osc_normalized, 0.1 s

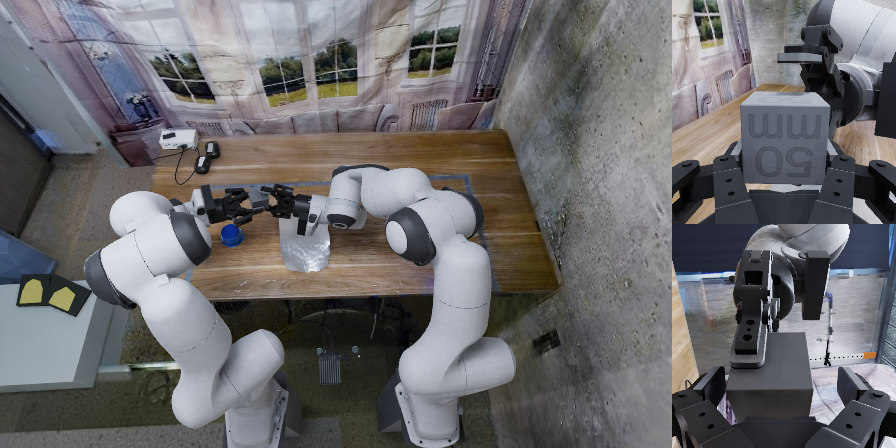R 544 228 235, 18 97 13, 3 -14 99, 85. L 545 244 214, 31 -94 -14, -95 -31 -1, 49. Camera -165 26 1256, 51 -2 -86, -5 -100 0

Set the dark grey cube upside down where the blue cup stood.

[0.000, 0.000, 0.000, 0.000, 0.000, 0.000, -1.00, 0.000, 0.000, 0.000, 0.000, 0.000, 0.000, 0.78]
